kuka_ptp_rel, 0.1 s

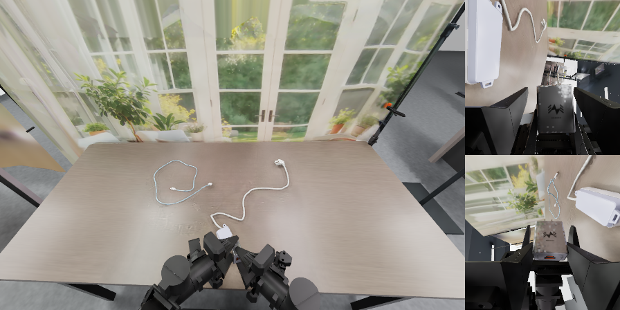R joints 26 71 8 55 -22 97, 263 -19 141, 66 74 -13, -22 2 -98, 39. L joints -29 83 16 57 19 -94, 289 -7 130, 65 -74 -18, 21 -5 98, 64. Camera 92 -4 693, 72 2 -70, 4 -100 1

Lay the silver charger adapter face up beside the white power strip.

R: PTP_REL {A1 -0.31, A2 0.14, A3 0.07, A4 0.04, A5 -0.83, A6 -0.29}
R: GRIP(25.8)
L: PTP_REL {A1 0.07, A2 -0.20, A3 -0.05, A4 -0.01, A5 0.06, A6 -0.01}
L: GRIP(25.7)
